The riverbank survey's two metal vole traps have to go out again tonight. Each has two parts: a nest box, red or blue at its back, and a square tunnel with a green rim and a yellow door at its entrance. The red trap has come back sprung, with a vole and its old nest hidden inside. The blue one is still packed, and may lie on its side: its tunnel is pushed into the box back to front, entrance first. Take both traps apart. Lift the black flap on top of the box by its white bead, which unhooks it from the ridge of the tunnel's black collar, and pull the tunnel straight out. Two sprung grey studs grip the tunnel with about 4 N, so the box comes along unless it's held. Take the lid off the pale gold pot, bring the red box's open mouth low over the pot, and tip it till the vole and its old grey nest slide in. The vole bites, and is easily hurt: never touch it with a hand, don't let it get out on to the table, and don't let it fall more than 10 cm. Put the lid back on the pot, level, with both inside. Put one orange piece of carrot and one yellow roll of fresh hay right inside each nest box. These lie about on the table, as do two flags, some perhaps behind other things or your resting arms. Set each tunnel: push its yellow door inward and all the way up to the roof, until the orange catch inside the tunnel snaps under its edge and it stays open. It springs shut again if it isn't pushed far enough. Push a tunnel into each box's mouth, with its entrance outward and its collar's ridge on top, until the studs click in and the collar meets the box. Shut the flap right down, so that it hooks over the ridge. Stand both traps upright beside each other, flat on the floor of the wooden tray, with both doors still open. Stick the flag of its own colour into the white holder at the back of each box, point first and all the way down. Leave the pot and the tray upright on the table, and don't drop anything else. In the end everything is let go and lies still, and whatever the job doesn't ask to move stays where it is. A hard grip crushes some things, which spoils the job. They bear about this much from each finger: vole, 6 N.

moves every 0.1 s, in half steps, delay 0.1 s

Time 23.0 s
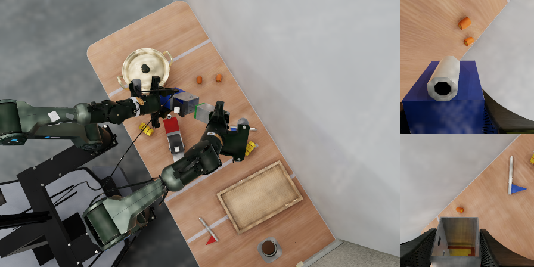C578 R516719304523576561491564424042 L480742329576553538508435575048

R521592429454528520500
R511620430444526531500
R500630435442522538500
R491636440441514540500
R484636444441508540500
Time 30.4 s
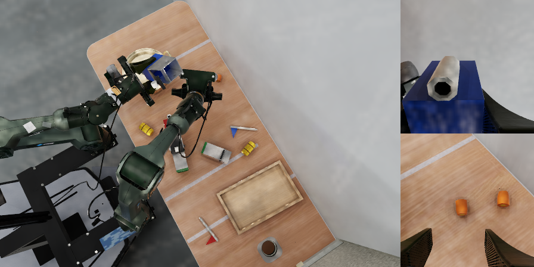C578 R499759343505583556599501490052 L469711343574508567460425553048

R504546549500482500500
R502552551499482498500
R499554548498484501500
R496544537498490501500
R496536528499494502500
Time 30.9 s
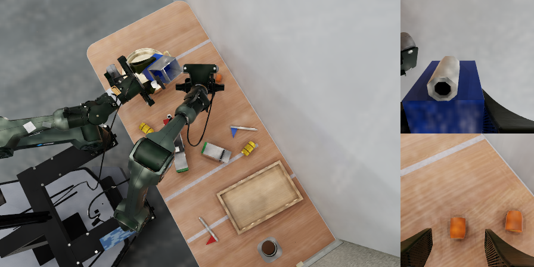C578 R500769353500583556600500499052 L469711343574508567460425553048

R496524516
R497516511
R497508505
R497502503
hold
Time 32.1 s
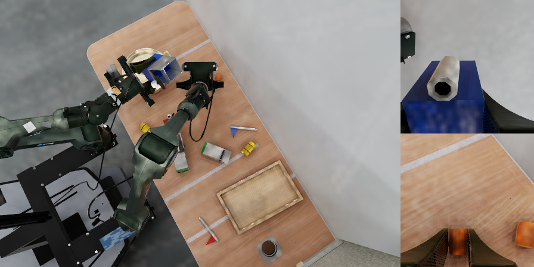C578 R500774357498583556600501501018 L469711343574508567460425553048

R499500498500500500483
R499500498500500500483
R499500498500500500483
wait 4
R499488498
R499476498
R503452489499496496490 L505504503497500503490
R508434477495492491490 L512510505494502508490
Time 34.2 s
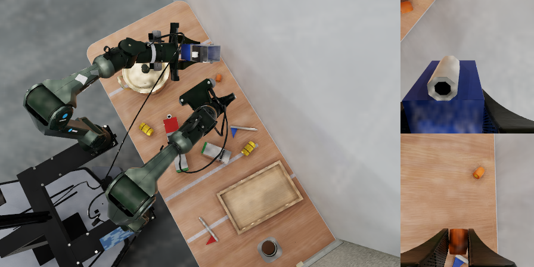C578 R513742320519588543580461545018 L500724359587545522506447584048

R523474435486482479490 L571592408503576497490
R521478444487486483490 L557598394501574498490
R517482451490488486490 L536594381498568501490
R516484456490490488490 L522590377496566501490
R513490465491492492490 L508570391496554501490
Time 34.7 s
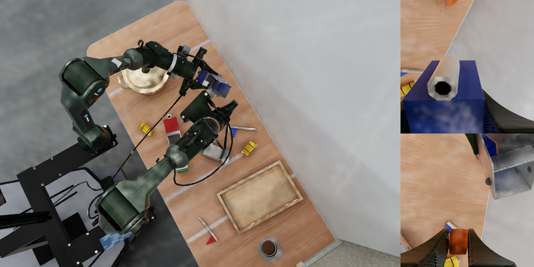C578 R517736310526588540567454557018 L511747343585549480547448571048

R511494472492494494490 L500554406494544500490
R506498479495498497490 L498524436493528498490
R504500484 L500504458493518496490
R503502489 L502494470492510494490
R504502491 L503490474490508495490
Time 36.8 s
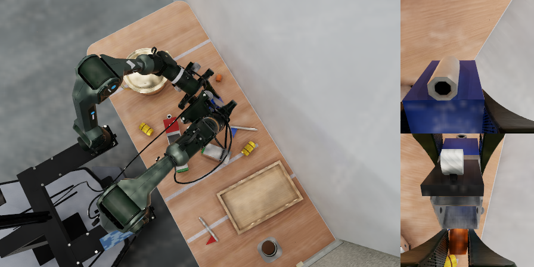C578 R517740310529588538565453560018 L511756330577549459563450560048

R495520518
R494520521
R492522521
R493520519
R494516514
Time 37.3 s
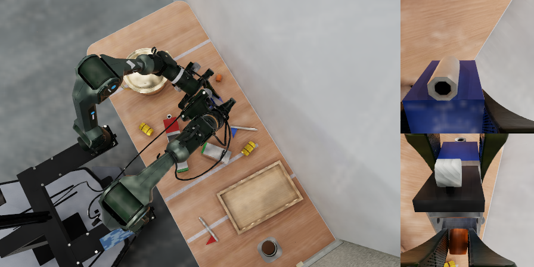C578 R517742313529588537565453560018 L511756330577549459563450560048

R495512510
R496510507
R496510507
R496510507502500501514
R496508507502500501508
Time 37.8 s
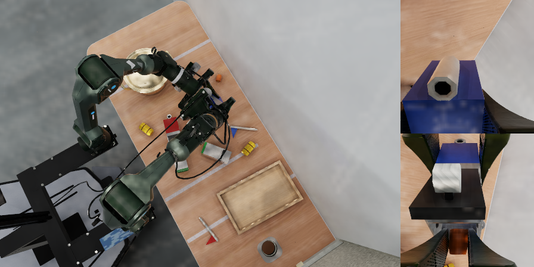C578 R517743314529588538565453560019 L511756330577549459563450560048

R497504505500500500505
R497502503
hold
hold
hold
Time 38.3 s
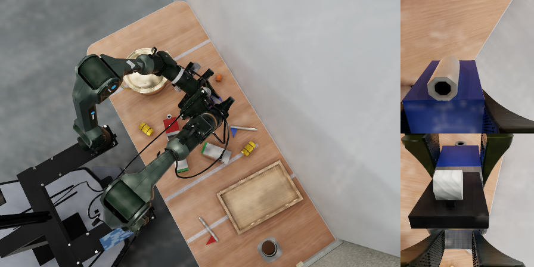C578 R516744314529588538565453560026 L511756330577549459563450560048

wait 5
R503490489
R505482480 L500500500
R497468455499502502500 L498498501502500499490
R489458432497504505500 L499494502
R451464416495506512508 L496486507508498498490
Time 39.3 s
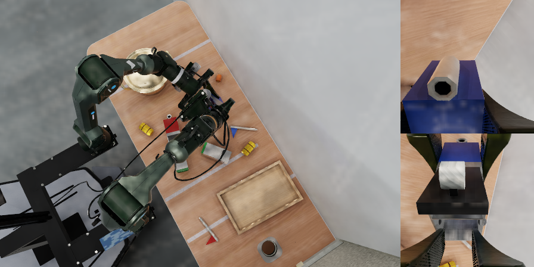C578 R516741311529588537565453560026 L511756329577549459563450560048

R414474411492508517508 L493476512511496495490
R377490428487502518512 L490466517515494494490
R357500446485498519509 L490462522518492491490
R346512472482486516513 L489460526518490491490
R344522485479478514509 L488460531518488491490
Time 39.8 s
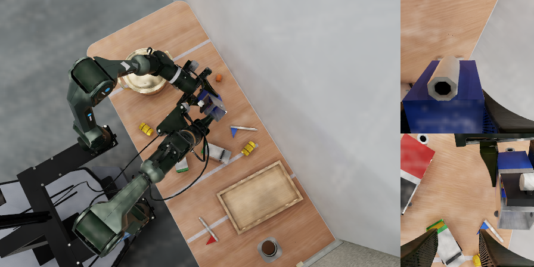C578 R496738298521593531569463563043 L510752330579548463560445557048

R349534504477470513511 L488458531519488492490
R354542515473466514508 L488458531519488492490
R369558528468466520500 L487458529519488492490
R381576535463468523500 L487460529518488491490
R413570536467478522500 L489466526517490493490
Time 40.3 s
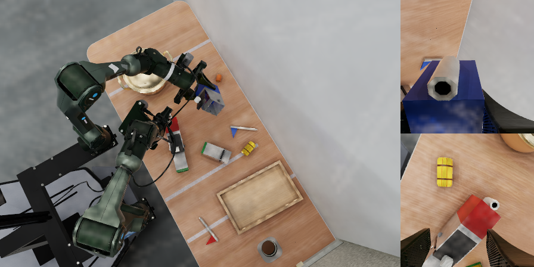C578 R465747301505598517554483582056 L508744334584547473554435554048

R435558534473486522500 L492472523515492494490
R464532519484494515500 L495480518510494497490
R481510508492496509500 L496488514506496498490
R492498500497496505500 L497492511504496499490
R494494502 L497492511504496499490
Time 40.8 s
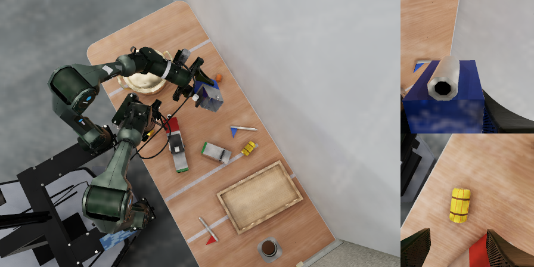C578 R456757306495600503549499587056 L507741336586546477551431552048

R494494502 L499492511
R496494501 L499492511
R498496499 L498494509
L500496506
L499498504
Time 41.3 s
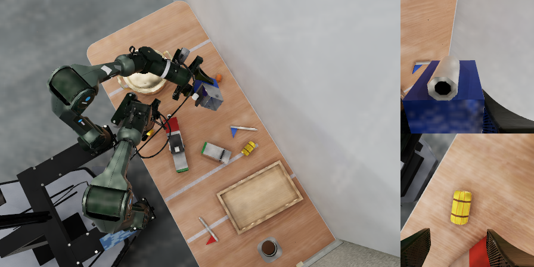C578 R455756306494600503548500588056 L506740337586546479550430552048

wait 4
R500512500500506500500
R498526501500510500500
R498550499500518500500
R497570497500526500500
R497574497500524500500
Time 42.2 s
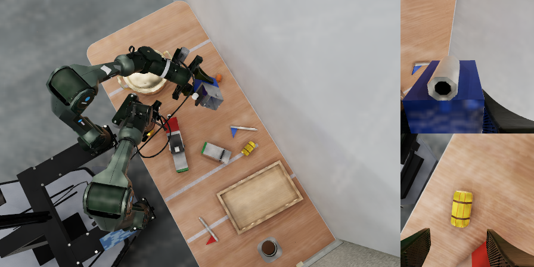C578 R455760306493600502552502585056 L506740337586546480549430551048

R496570499502520499500
R494556502502512499500
R495546504502508499500
R496532501
R496522501
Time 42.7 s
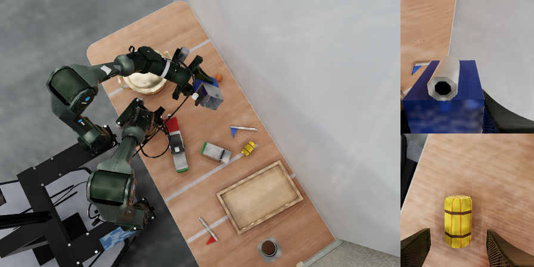C578 R455772306494600502560502580056 L506740337586546480549430552048

R498514499
R498510499
R497506497
R497506497
R497506497
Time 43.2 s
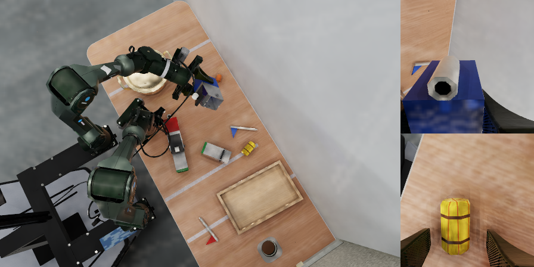C578 R455774306494600503560502580056 L506740337586546480549430552048

R496506495
R497504497500500500460
R499502498500500500460
R500500500502500499460
R500500500502500499474
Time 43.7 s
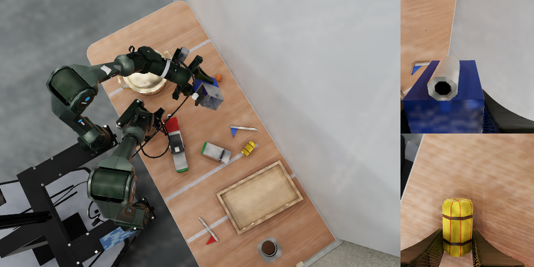C578 R454774306494600503561502579026 L506740337586546480549430552048

R500500500500500500474
R500500500500500500474
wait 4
R500488500
R500476500
R504450499506500498490 L499500498497498503490
R510424499511498495490 L497502497491496505490
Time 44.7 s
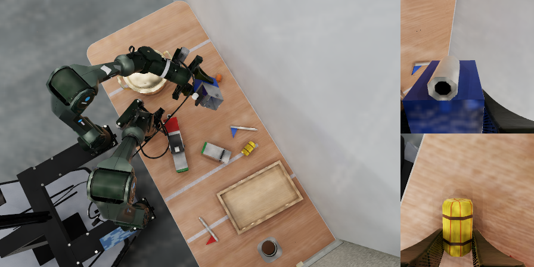C578 R454773305494600504561501579026 L506740337586546480549430552048

R532400497527494484490 L486506494477492513490
R554388493540492474490 L476510490464488521490
R580394483549490461490 L466516491458484529490
R602404477553490451490 L458518493459482531490
R617414480550490444490 L456520498467484530490
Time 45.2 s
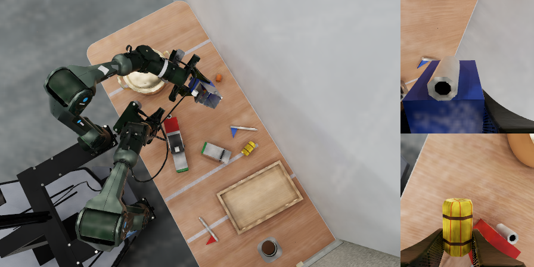C578 R462754303507596527557474578026 L502741337583552479551446567048

R624418483549490438490 L453520503473486529490
R626422488543488431490 L455522503479488527490
R624422491539486428490 L457522502483490526490
R622420496533482426490 L465520495486492523490
R616416499528480423490 L472520489488496522490
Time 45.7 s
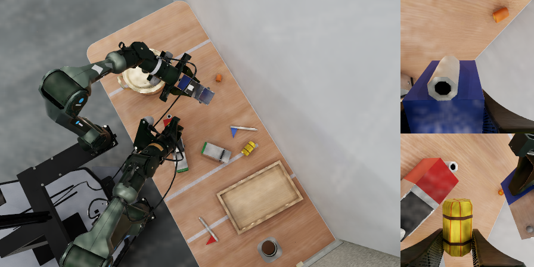C578 R486740300540573555531432567026 L494745338575563478551468580048

R610414507519474422490 L488516472483498520490
R608414512515470423490 L500514458478498517490
R608422514508462427490 L523506429469500515490
R610430514503458432490 L540500403462502513490
R608438506500458444490 L550496379454504513490
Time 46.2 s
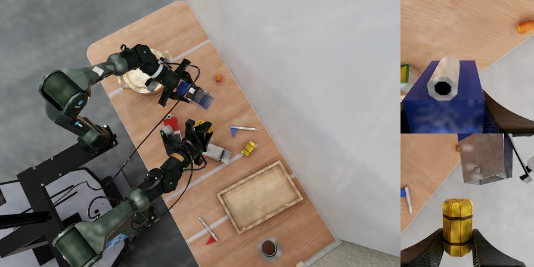C578 R510727300557540572481421559026 L493747331568568471551484584048

R607444494501462452490 L556492369450504513490
R585460486500470463490 L546492387455502511490
R563474482500478473490 L536492408464500511490
R536482487499486484490 L522496448478500509490
R519486492499494490490 L513500473487500506490
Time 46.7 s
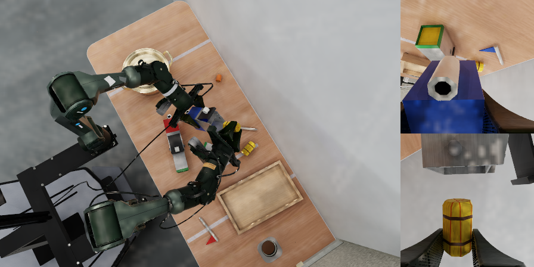C578 R528720299548526584450429551026 L501745309563562453553511584048

R510488497500498492490 L507502490493500504490
R510488497500500494490 L505504494
R510488497 L504504493
R510490497 L504504493
R510490497 L505502494
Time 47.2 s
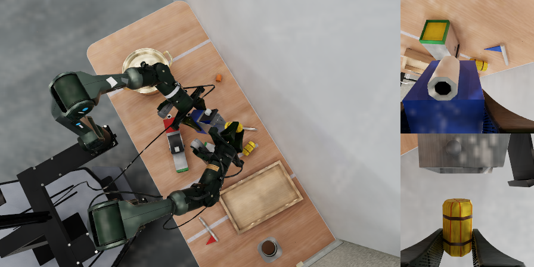C578 R529719299547525585448431550026 L502745307562561451552514584048

R506494498 L503502495
R504496499 L501500498
hold
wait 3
R485518504
R475532507500498500490
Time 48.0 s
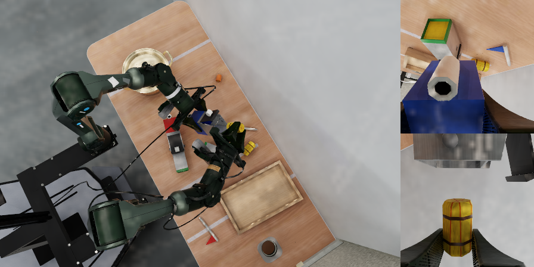C578 R530718299548524584446432550026 L503745307562561450552516584048

R469538509
R466536512
R468532513
R472528512
R478522509
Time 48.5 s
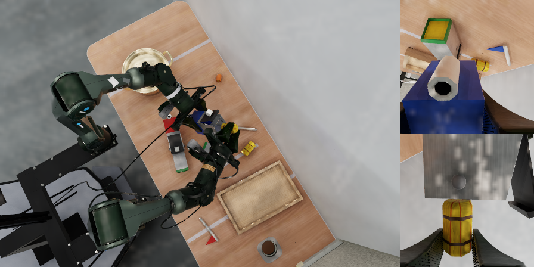C578 R525724300548524584446432550027 L503745307562561450552516584048

R479518508
R479518508
R479520508
R478520509
R479520508
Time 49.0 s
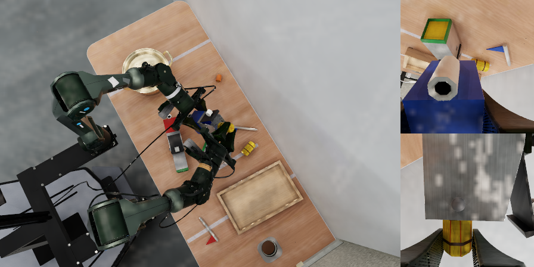C578 R523726301548524584446432550027 L503745307562561450552516584048

R483516507
R487512504
R488508503
R488508503
R488508503499498504514
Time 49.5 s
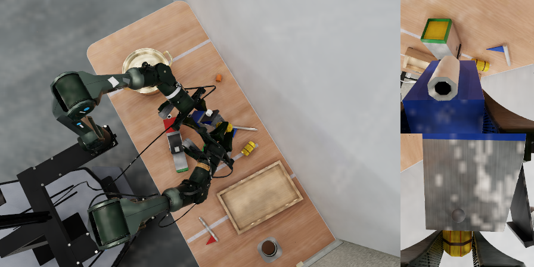C578 R522727301548523584446433550027 L503745307562561450552516584048

R488508503499498504514
R490506503501498504511
R494504502
R496502501
hold
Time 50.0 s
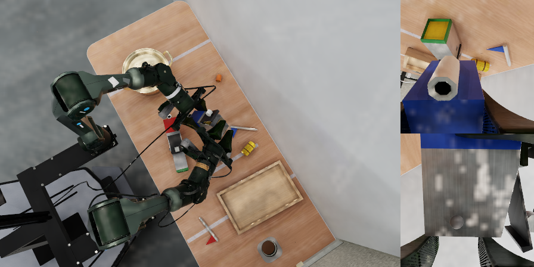C578 R521728301547524585446432549039 L503745307562561450552516584048

hold
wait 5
R510492497
R517482495
R530472489502504508500 L499500502
R541464484504508513500 L499500504
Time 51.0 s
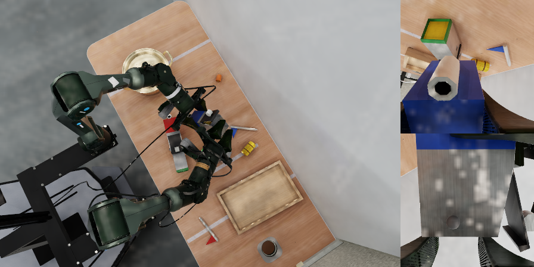C578 R521727302546524586447430548039 L503745307562561450552516584048

R536478481509520531500 L499500511500498500490
R525494480513528546500 L498498515
R515508481517536558507 L497500520502496499490
R510512485520540561507 L497500524502494499490
R503514489522542562507 L497500526502494499490
